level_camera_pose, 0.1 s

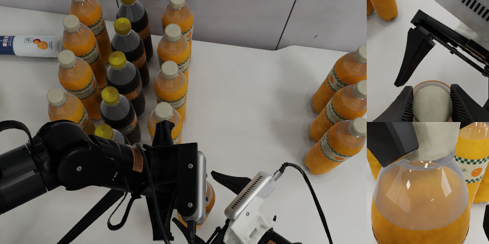R 27 668 116, -72 36 60, 64 0 77, 95. L 22 592 123, 66 75 -1, 0 -2 -100, 29. Camera 865, 0 93 36, 100 0 0
R507667279428536560564500577095 L505648281566575499500498400029

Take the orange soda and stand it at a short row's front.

R512667275428536560564500577096 L503649282566575505510498400016
